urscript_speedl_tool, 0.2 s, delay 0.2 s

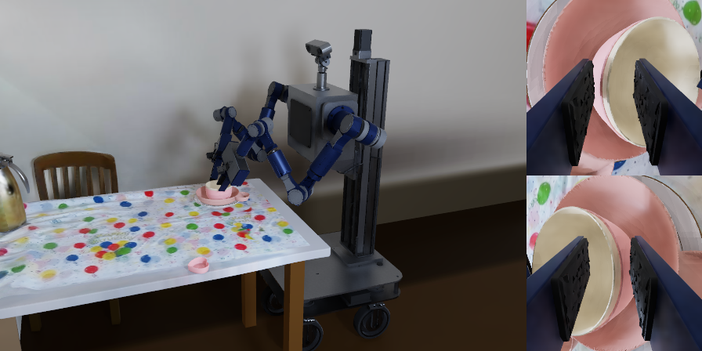R -203 730 1980, -21 74 -63, -27 58 77, 24. L -163 726 1872, -43 83 35, -30 -50 81, 24. Base. Camera 825, 0 34 94, 100 0 0

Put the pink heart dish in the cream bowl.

speedl(in_tool([0.023, 0.036, -0.093, 0.21, -0.13, -0.09]), a=5) # right
rq_move(183) # right
speedl(in_tool([0.122, -0.158, -0.104, 0.22, 0.09, -0.18]), a=5) # left
rq_move(59) # left
set_base([0.000, 0.000, 0.00])
